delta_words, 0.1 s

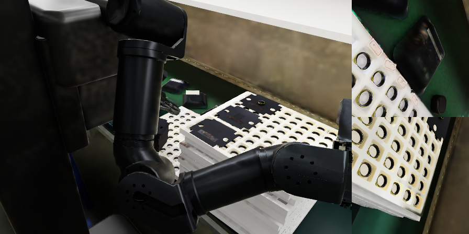R 339 445 500, 27 57 78, 94 2 -33, 107. L 2 676 1093, 82 57 -2, -3 0 -100, 6. Camera 707, 0 54 84, 100 0 0

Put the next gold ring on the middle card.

L right 0 open 7
